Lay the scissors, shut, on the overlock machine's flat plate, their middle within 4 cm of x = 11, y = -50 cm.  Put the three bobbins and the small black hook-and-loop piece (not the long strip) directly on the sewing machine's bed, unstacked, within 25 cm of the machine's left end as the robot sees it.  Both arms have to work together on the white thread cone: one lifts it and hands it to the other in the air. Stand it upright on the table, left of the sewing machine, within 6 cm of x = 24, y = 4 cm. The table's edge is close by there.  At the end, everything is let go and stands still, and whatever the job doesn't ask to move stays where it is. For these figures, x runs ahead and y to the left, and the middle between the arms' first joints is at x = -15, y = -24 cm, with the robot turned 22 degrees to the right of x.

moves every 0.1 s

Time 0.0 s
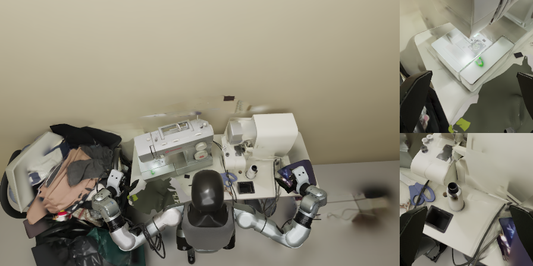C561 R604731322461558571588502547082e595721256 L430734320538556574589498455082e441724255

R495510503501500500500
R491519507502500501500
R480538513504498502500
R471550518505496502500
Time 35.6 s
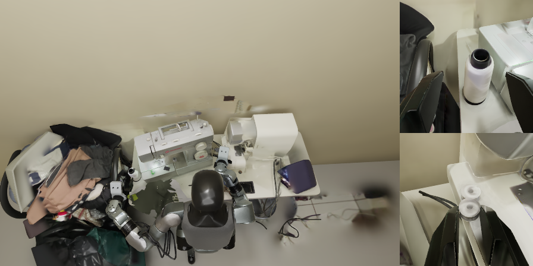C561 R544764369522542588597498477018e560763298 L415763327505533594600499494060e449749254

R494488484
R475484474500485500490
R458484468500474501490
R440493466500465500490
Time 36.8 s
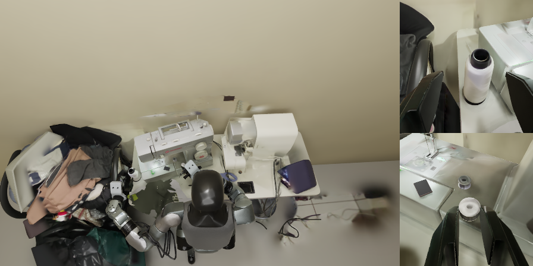C561 R484764344434544561567498574018e553758306 L415763327505533594600499494060e449749254

R447527507496477497490
R468523511497488498490
R480516509499495500490
R492507506
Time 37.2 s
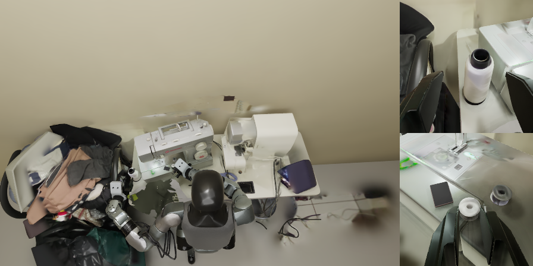C561 R472771347427547549555499583018e548755310 L415763327505533594600499494060e449749254

R496500503
R499499502
hold
hold
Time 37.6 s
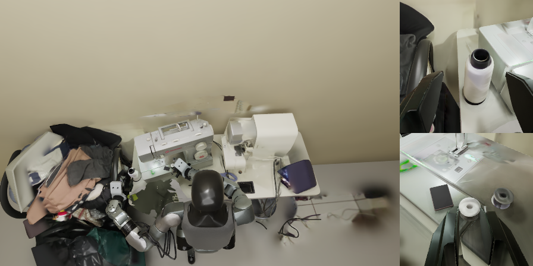C561 R472771347426546549555499583018e548754310 L415763327505533594600499494060e449749254

R500499501499500500514
R500499501499500500511
R500499501499500500508
hold
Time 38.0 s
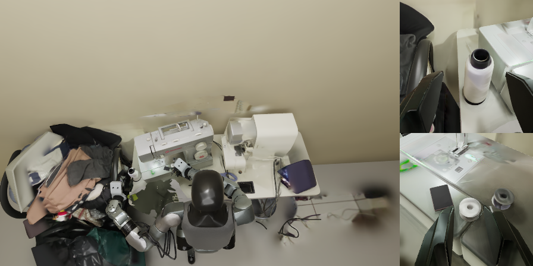C561 R472771347426547549555499584028e548754311 L415763327505533594600499494060e449749254

hold
hold
R506492495
R513486491500501501500
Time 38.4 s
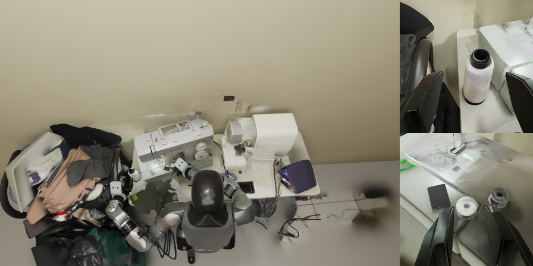C561 R473770347427547549556499583028e549755310 L415763327505533594600499494060e449749254

R532472487502508503500
R547464486503515504500
R564471493503526503500
R573484501503534502500
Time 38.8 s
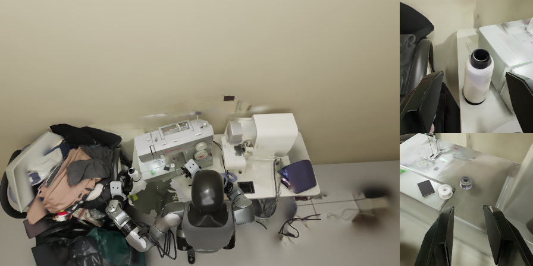C561 R491762345439544566574500568028e554760303 L415763327505533594600499494060e449749254

R579499510502540500500
R579503515502541500500
R578501521502542500500
R579496527502543501500
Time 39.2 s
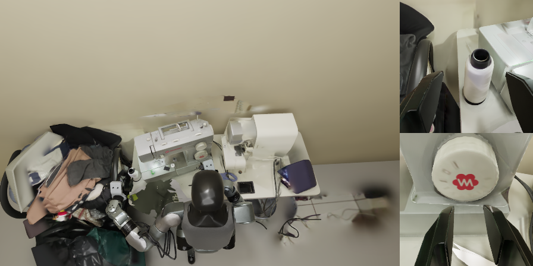C561 R518763351478543587597500525028e557765293 L415763327505533594600499494060e449749254

R576491531502542501500
R575490533501541501500
R556496533500529500500
R537502532499518500500
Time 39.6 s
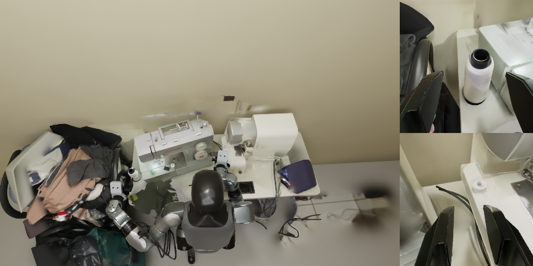C561 R540759363515541590598502483028e555764295 L415763327505533594600499494060e449749254

R517505520499508499500
R507505509499504499500
R502503501
hold
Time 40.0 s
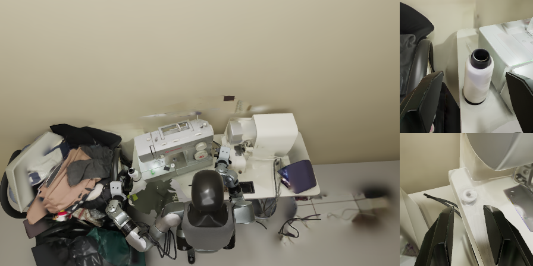C561 R543760367520542588597502477028e556763298 L415763327505533594600499494060e449749254

hold
hold
hold
hold
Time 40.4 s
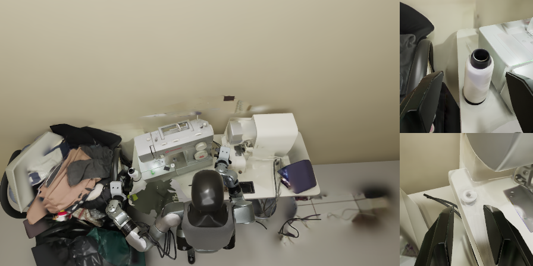C561 R543760367520542589597501477028e556763298 L415763327505533594600499494060e449749254

hold
hold
hold
R503507510500500501500
R506513521501501502500
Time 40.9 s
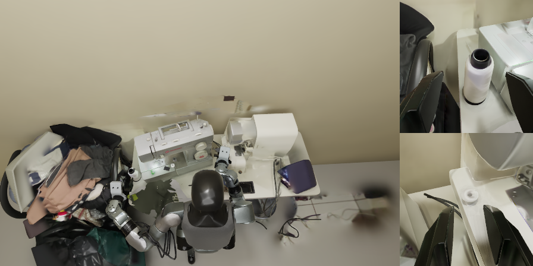C561 R544762368520542589597502478028e557763298 L415763327505533594600499494060e449749254

R508513523
R505508520
R502502511501500501481
R501500506500500501481
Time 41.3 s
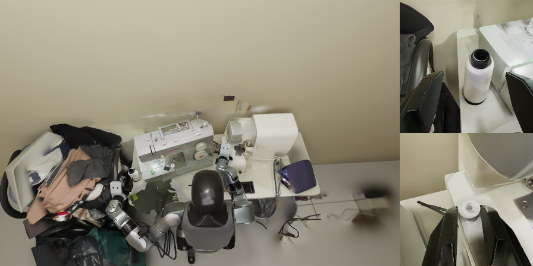C561 R545765374520542589597503477020e558762300 L415763327505533594600499494060e449749254

R500499502500500501489
R501500501500500501492
R501499500500500501492
R501499500500500500492
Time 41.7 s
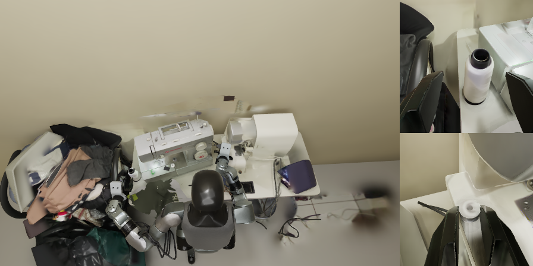C561 R545765374520542589597503477018e558762300 L415763327505533594600499494060e449749254

hold
hold
hold
hold
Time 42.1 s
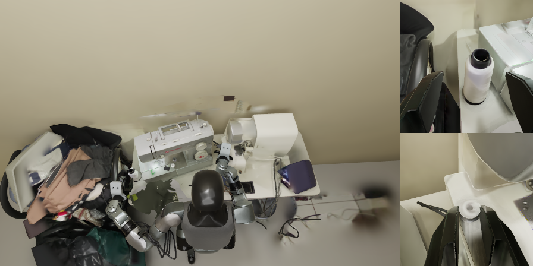C561 R545765374520542589597503477018e559762300 L415763327505533594600499494060e449749254

R496494492501498500490
R493488483501496500490
R482478476503481501490
R473471473504468501490
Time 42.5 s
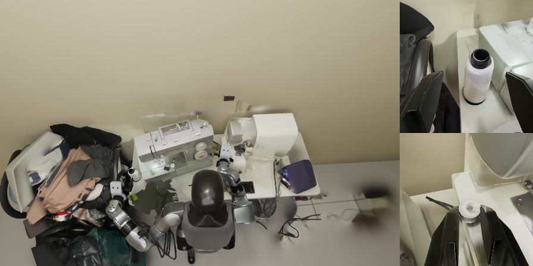C561 R543760369510540591599503488018e560763298 L415763327505533594600499494060e449749254

R460474470503459500490
R450481467501456501490
R440495460495462500490
R434503455492469498490
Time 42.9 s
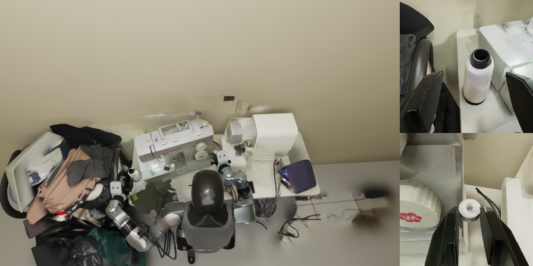C561 R526754357468540586594503533018e564761299 L415763327505533594600499494060e449749254

R426511459491479496490e471499514
R425516467492486493490e465497513
R422526477494492494490
R422530484496494496490
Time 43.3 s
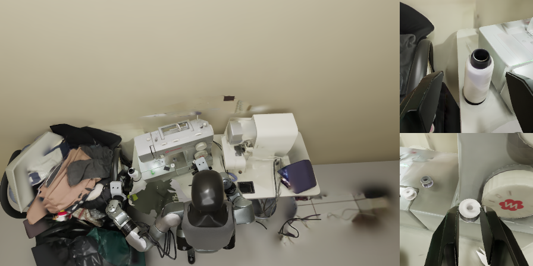C561 R499758346455548575586502550018e552760303 L415763327505533594600499494060e449749254

R438536500501497496490
R446538508503496498490
R466530512504498499490
R478520511503499501490
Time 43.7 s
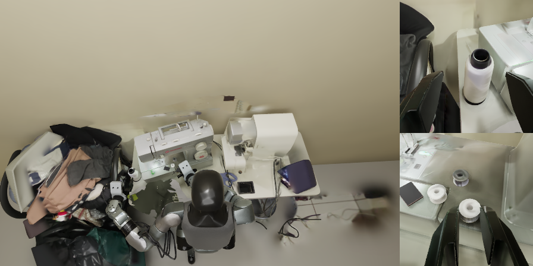C561 R483770347453548574584499554018e545760303 L415763327505533594600499494060e449749254

R491509507
R495503504
R498499501
hold
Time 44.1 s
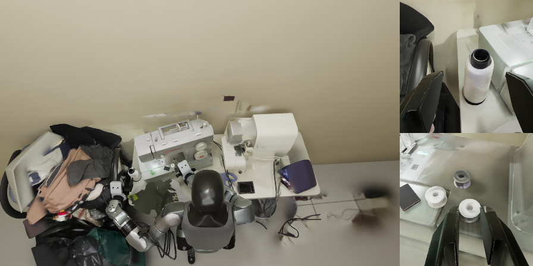C561 R481771349453547575584499554018e545759303 L415763327505533594600499494060e449749254

hold
hold
hold
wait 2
R499500500500500500514
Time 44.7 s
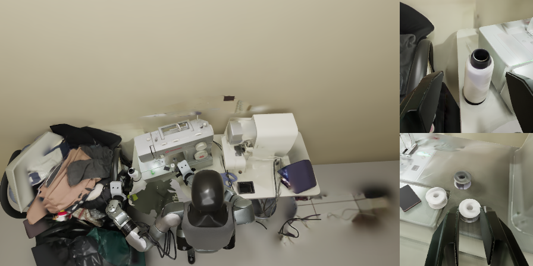C561 R481771349453546575584499554019e545759303 L415763327505533594600499494060e449749254

R500500500500500500509
R500500500500500500506
hold
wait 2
R504492492500499500500
